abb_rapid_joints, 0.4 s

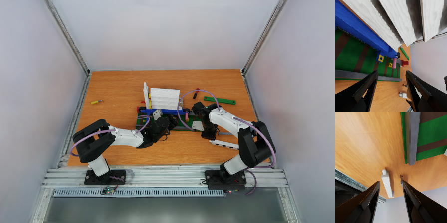R joints 27 86 53 -64 16 -43, 212 -248 68, 2 -30 -95, 95 -30 11, 46. L joints -58 97 40 27 -22 -74, 284 -35 105, 74 -50 -46, 8 -60 79, 58. Camera -173 -9 944, 52 0 -85, 0 -100 0
T_ROB_R: MoveAbsJ [27.2,86.4,53.5,-63.9,16.2,-43.0], vmax, fine, tool0;
T_ROB_R: g_MoveTo 45.9;
T_ROB_L: MoveAbsJ [-58.1,96.7,40.4,27.4,-21.6,-74.2], vmax, fine, tool0;
T_ROB_L: g_MoveTo 57.7;

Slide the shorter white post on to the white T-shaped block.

T_ROB_R: MoveAbsJ [28.3,87.7,51.8,-67.3,17.7,-44.7], vmax, fine, tool0;
T_ROB_R: g_MoveTo 44.9;
T_ROB_L: MoveAbsJ [-58.1,96.7,40.4,27.5,-21.5,-74.2], vmax, fine, tool0;
T_ROB_L: g_MoveTo 58.2;
